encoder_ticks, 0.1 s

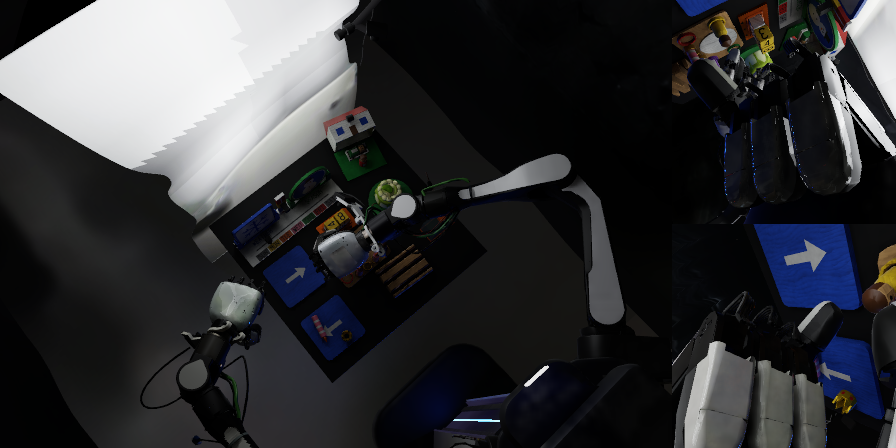R joints -18 -82 73 -97 22 -11, 450 44 73, -10 15 -98, -18 -97 -13, 19, tips 41 94 66, 43 49 72, 23 74 5, 38 72 -9, 49 71 -26. L joints 11 -47 91 102 -59 -30, 440 271 160, -48 -39 -78, 63 -78 1, 17, tips 34 -94 73, 35 -50 74, 17 -76 7, 31 -76 -4, 42 -79 -24. Camera 215 248 1392, 21 -19 -96, -68 -74 0
1838,1115,2881,946,2300,1918,19,41,94,66,43,49,72,23,74,5,38,72,-9,49,71,-26,2174,1517,3085,3209,1378,1712,17,34,-94,73,35,-50,74,17,-76,7,31,-76,-4,42,-79,-24

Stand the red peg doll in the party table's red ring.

1842,1178,2828,992,2216,1904,25,41,93,66,43,49,71,23,74,5,38,72,-9,49,71,-26,2174,1517,3085,3209,1378,1712,21,34,-94,73,35,-50,74,17,-76,7,31,-76,-4,42,-79,-24
